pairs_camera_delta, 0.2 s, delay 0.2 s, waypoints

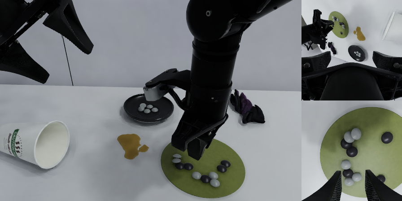R 83 80 402, -2 83 56, 60 -44 67, 27. L -137 -62 360, 58 57 58, -81 36 46, 100. Camera 337, 1 -86 -52

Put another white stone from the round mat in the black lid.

R: position x=+2 y=+17 z=-4 rotation rx=-3.5 ry=+1.8 rz=-0.4 grip=+1 | L: position x=+0 y=+0 z=+0 rotation rx=+0.0 ry=+0.0 rz=+0.0
